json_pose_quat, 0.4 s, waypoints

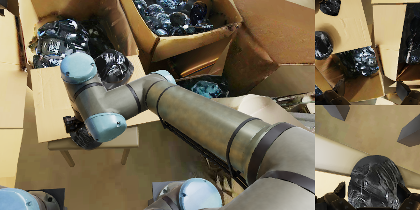R 256 62 265, -7 -3 -100, -36 93 0, 87. L 377 267 621, 47 -2 -88, 3 100 -1, 87. Camera -26 11 1000, 44 -21 -87, -8 -98 20
{"right": {"position": [0.256, 0.062, 0.265], "rotation": [0.036, 0.181, -0.983, 0.009], "gripper": 0.087}, "left": {"position": [0.377, 0.267, 0.621], "rotation": [0.242, 0.013, 0.970, -0.007], "gripper": 0.087}}

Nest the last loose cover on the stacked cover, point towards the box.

{"right": {"position": [0.212, 0.052, 0.251], "rotation": [0.067, 0.205, -0.976, 0.017], "gripper": 0.088}}
